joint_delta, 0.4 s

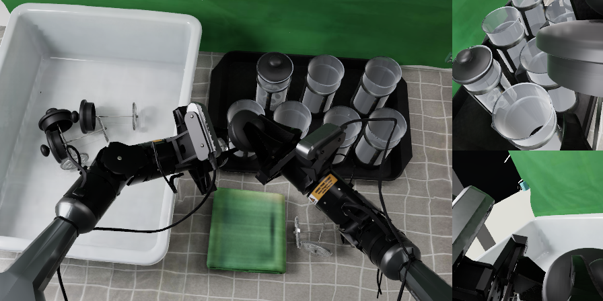R joints 27 95 -55 -31 -43 49, 397 2 276, 66 75 3, 69 -59 -41, 26. L joints -19 92 -67 -67 34 104, 393 50 218, 50 -71 -50, -87 -40 -29, 25. Camera 14 21 1014, 42 3 -91, 8 -100 0

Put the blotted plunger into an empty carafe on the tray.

R500500500500499500474 L568420523561582463501
